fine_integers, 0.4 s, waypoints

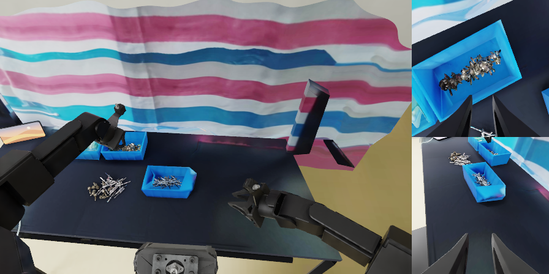R 374 -113 130, 37 78 -50, 92 -40 5, 27. L 582 269 87, 31 -21 -93, -40 -91 7, 23. Camera 4 -29 883, 62 1 -79, 5 -100 3
37351,-11300,13037,-19456,-13185,-11732,2717,58204,26887,8712,28899,-5895,5319,2347

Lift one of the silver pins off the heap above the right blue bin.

35291,1775,13563,-17456,-11227,-13756,2810,49721,30233,5636,29586,-1799,862,2482
